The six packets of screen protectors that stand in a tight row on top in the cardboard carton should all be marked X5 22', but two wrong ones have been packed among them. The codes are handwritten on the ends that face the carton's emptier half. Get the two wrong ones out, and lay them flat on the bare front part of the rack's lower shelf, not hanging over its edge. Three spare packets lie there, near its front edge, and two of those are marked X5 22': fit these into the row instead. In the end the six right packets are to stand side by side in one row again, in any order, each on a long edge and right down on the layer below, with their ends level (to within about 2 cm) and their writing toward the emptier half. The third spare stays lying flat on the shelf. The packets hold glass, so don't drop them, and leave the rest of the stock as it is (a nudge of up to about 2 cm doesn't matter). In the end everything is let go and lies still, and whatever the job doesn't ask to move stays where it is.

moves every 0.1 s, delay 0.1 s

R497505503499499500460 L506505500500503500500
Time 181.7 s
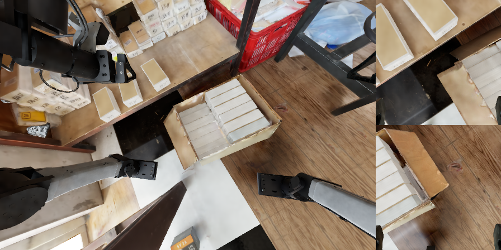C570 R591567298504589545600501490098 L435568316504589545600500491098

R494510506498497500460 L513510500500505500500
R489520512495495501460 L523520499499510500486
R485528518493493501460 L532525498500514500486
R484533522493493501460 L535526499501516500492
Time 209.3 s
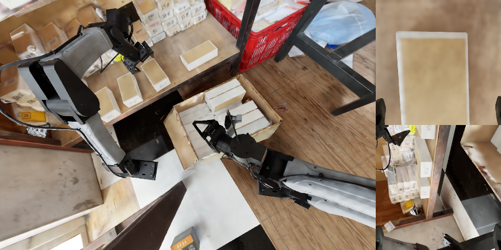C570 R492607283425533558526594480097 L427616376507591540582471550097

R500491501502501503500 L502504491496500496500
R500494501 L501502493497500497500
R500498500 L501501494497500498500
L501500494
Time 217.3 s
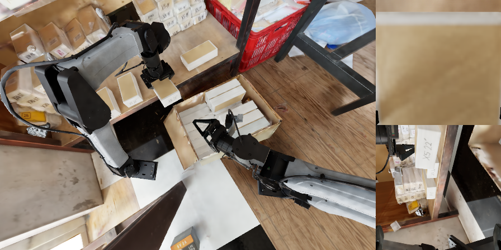C570 R492605283425530559523595482097 L449619341484598508583509554084

L514463475509489491490
L515467473508487490490
L518471466506486488490
L517470471506488488490
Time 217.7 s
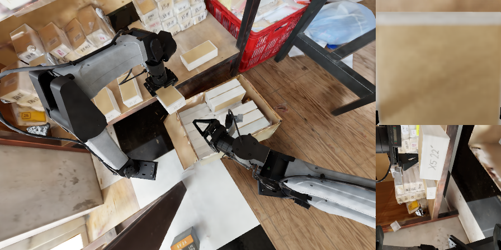C570 R492605283425530559523595482097 L453620331484599505578510561084

L519471471506488487490
L519471473506487487490
L518473471505487487490
L519473473504488487490
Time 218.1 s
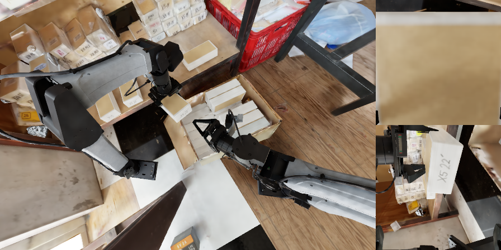C570 R492605283425530559523595482097 L458622322486599502572509568084

L514472481505490487490
L512471485505491488490
L510471488505492488490
L510471488505493488490
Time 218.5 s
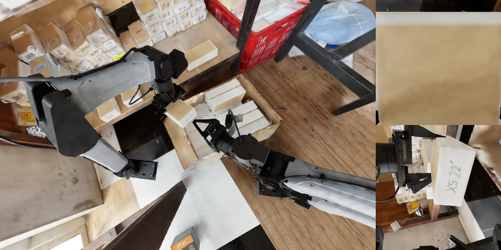C570 R492605283425530559523595482097 L462623316489599499567508574084

L510471488505494489490
L509470489505495489490
L509470490505496489490
L508470490505496489490
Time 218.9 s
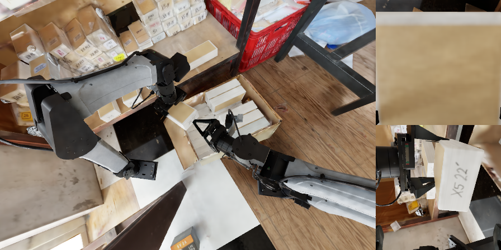C570 R492605283425530559523595482097 L463624313490599498564508576084

L507470491505496489490
L506470493505497489490
L506470494505497490490
L505469496505498490490
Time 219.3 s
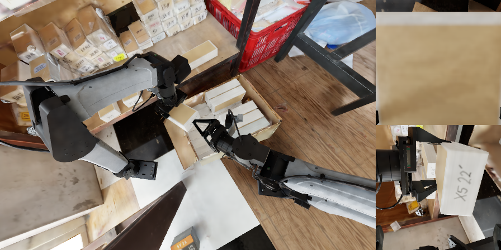C570 R492605283425530559523595482097 L464624312490600497563508578084

L505469496505498490490
L504469497505499490490
L504469497505499490490
L504469497505499490490
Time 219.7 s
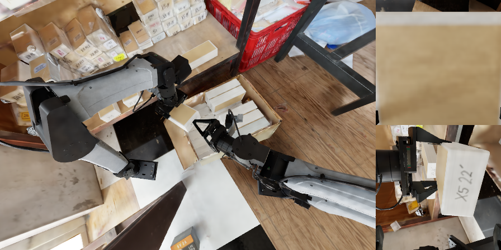C570 R492605283425530559523595482097 L464624311491600497562508578084

L504469497505499490490
L503471498505499491490
L501476499504499493490
L499484498503499496490
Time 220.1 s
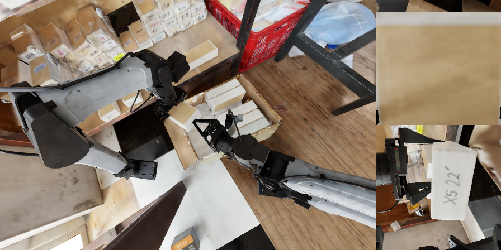C570 R492605283425530559523595482097 L466619311498600501562501578084

L499491498
L498496499
hold
hold
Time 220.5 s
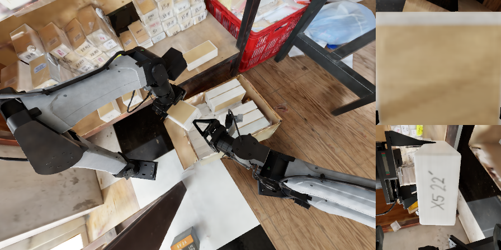C570 R492605283425530559523595482097 L466617310499600502562499578084

hold
hold
R495498502501500502500
R490496505501500503500
R480499512501500504500
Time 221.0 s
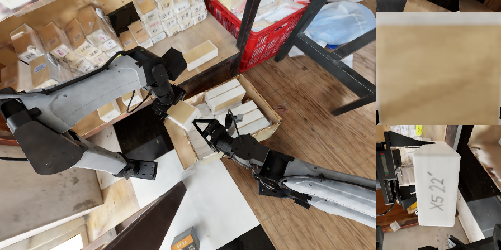C570 R491607284425531559524595481097 L466617310499600501562499578084

R474498516502501505500
R477497514502501505500
R481496512502501506500
R484494511502501506500
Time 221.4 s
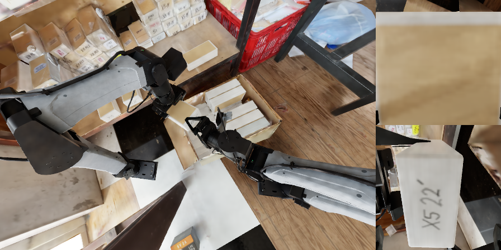C570 R484609288425530559524595481097 L466617310499600501562499578084

R484496511501501505500
R486497510501501504500
R489497509501501504500
R494497507500501504500
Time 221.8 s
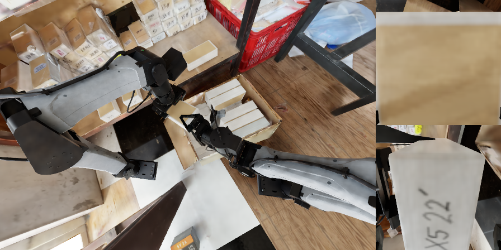C570 R479610290425529559523596482097 L466617310499600501562499578084

R495498506500501503500
R495498506500501503500
R494499507500501503500
R494500507
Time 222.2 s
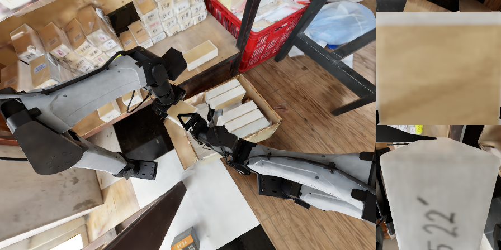C570 R477610292425529560522596482097 L466616310499600502562499578084

R496499506
R498498505
R500497504
R500497503500501503460
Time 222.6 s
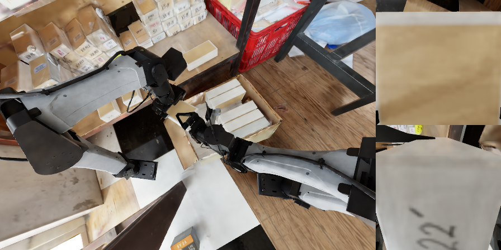C570 R476611292425529560522596482097 L466616310499600502562499578083

R500497503500501502460
R500497503500501502460
R501498503500501502460
R501499502500501502466
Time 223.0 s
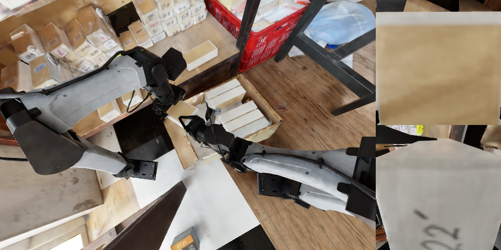C570 R476611293425528560522596482042 L465616310500600502562499578083

R501498501500501502474
R500498501500501501475
R501498500500500501475
R501498500
R500498500
R500498500
R500498500
R500498500
R500498500
R500498500
R500498500
R500498500
R500498500
R501498500
hold
R501498500
hold
L500500500500500500516
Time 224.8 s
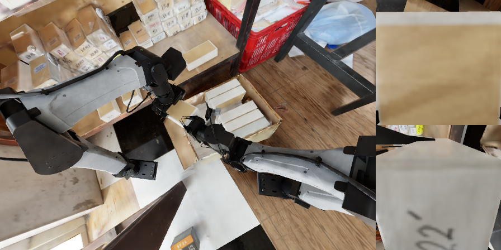C570 R476611293425528560521596482040 L465616310499600502562499579083

L500500500500500500516
L500501500500500500513
R497492501 L500503500
R494485502504500504490 L500505500
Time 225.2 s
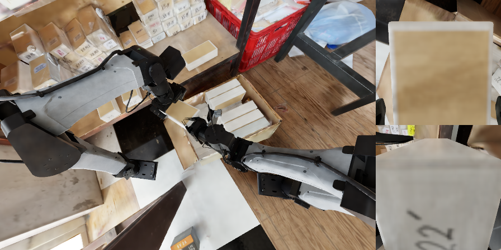C570 R478615292426533559524594477040 L466615310501600503562497579097

R493483502505500504490 L500505500
R493483502505500504490 L499500501
R494484503505500504490 L497494502
R494484504504500504490 L494480502
R495485503504500504490 L490469500499500502500
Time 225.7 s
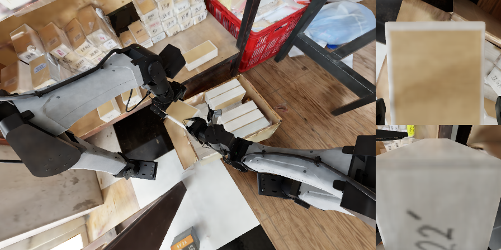C570 R477614293426532559523595479040 L467612312503600505562494578097

R495487503503500503490 L488464488501499502500
R497491502502500502490 L487464477504498502500
R499495501 L487469472505497502500
L490473472507496502500
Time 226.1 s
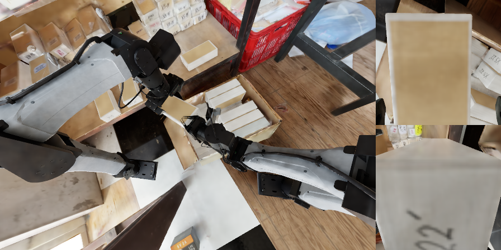C570 R476611293425528560521596481040 L466600310507599511560487579097

L491483474507496504500
L490491477506495505500
L489495481505495506500
L488497485504495506500
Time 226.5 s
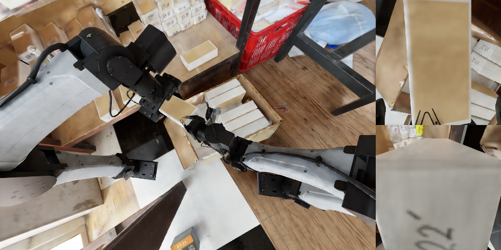C570 R476611293425528560521596481040 L467593303510598518558479579097

L488498488504496506500
L488500489503496506500
L488500490503497506500
L488500490503497506500
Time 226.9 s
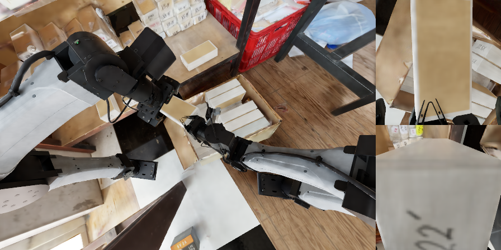C570 R476611293425528560521596481040 L468591300510597522555476580097

L488500490503497506500
L488501492503498506500
R501500500502500499490 L488503495502498506500
R501500500503500498490 L488505497501498506500
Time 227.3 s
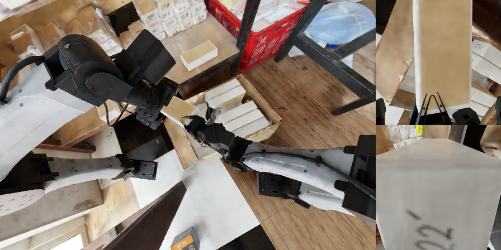C570 R476611293425528560521596482040 L468589298510596525554473580097

R501500500511497492490 L488506497501499507500
R501500500518494486490 L489506497500499507500
R500500500527491479490 L489506497500500506500
R500500500534489475490 L491505498500500505500
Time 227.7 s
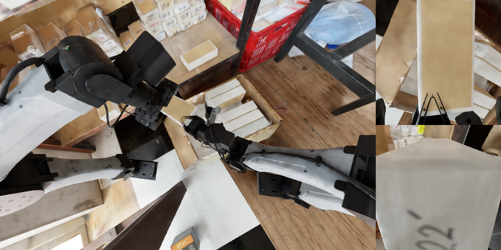C570 R476611293425528560531595495040 L466590298507596525554475581097

R500500500538488471490 L493503498500500504500
R500500500540487470490 L496501499
R500500500541486469490
R500500499542486468490
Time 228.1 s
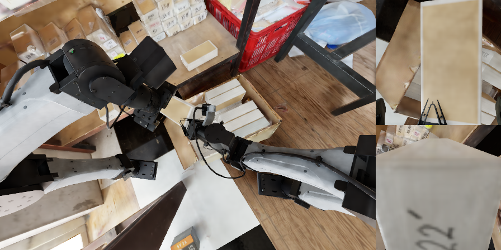C570 R476611293425528560554577532040 L464591298504597526554476581097

R500500499542486468490
R500500499542486468490
R500500499542486468490
R500500499542486468490
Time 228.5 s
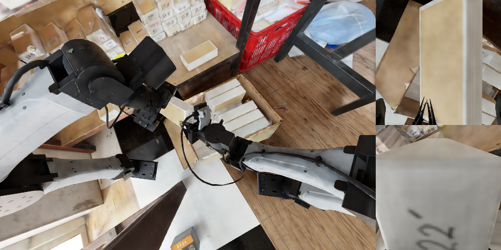C570 R476612293425527560566539564040 L464591298504597526554476581097

R500500499540486470490
R500500499538487471490
R500500499530490477490
R500500499523492483490
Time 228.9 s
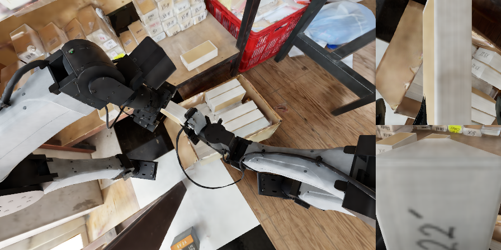C570 R476612293425527560561493579040 L464591298504597526554476581097

R500500499513495490490
R500500499507497495490
R500500499503498498490
hold
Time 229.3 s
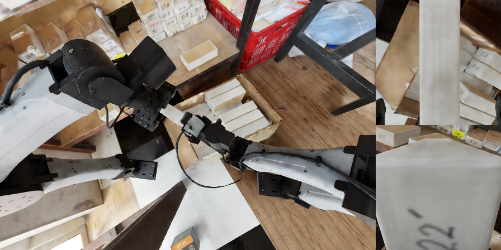C570 R476612293425527560556478580040 L464591298504597526554476581097

hold
hold
hold
L504503502501500499500
L507507504502500498500
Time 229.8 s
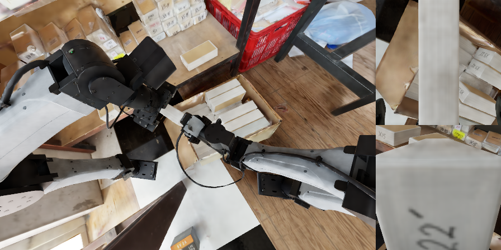C570 R476612293425527560556477580040 L464591298504597525554477581097

L511515505503500498500
L514518507504500497500
L515518508504500497500
L513509509505499497500
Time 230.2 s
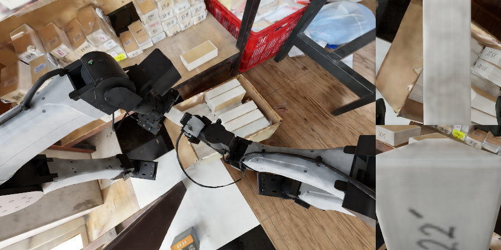C570 R476612293425527560556477580040 L466597296503597524556479580097

L512507509504499498500
L510508508504499499500
L508512507
L507513507502500500500
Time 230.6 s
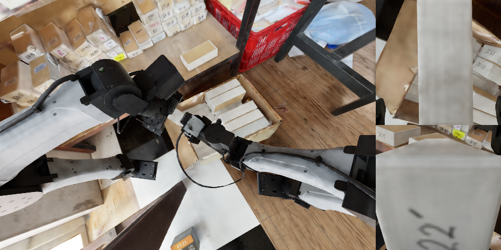C570 R476612293425527560556478580040 L467599296504597525556477580097

L507511507
L507510508
L507510507502500501500
L506509506
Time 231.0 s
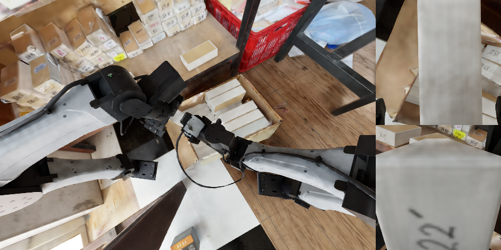C570 R476612293425527560556478580040 L467602296503597525556477579097

L506507506
L505507506
L505505507501499501460
L504505507501499501460
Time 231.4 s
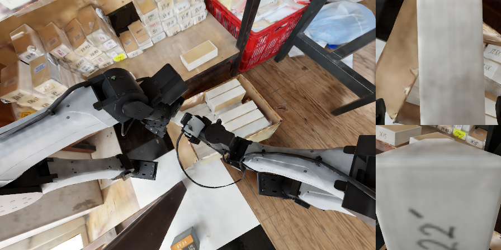C570 R476613293425528560556478580040 L468603296503597526557477579079

L504505507501499501460
L504504507501499501460
L502504505500500501466
R500497502 L500503503500500501475
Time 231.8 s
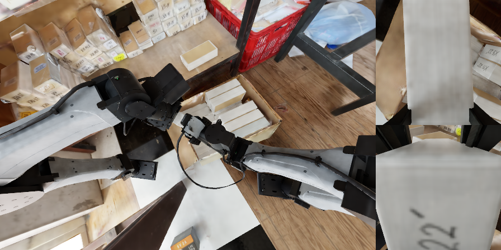C570 R476614292424528559554479581039 L469603297504596527556476579039

R499496502 L499502503500500501477
R499496503 L500501502500500501477
R499495503 L500501501500500501477
R499495503
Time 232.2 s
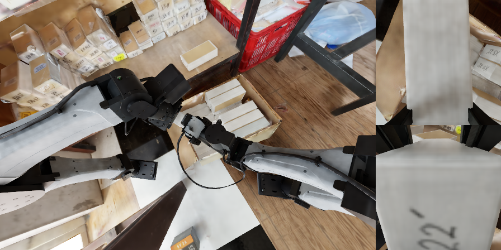C570 R477614292424529559555479581039 L469604297503596526556476579039

R498494502
R498494502
R498494502
R498494502
R498494502
R498494502
R498494502
R498494501
R498494501
R498494501
R498494502
R498494502
R498495501501500501540
R498495501501500501540
